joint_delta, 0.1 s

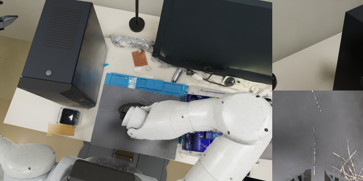R joints -154 71 137 -133 126 40 -31, 207 -48 54, 1 1 -100, 97 -24 1, 12. L joints 62 -14 -102 -73 -20 46 -81, 456 498 370, 71 -41 -57, -51 -86 -1, 80. Camera 160 -43 910, 23 6 -97, 24 -97 0

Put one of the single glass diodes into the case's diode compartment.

R464544485537498471497499
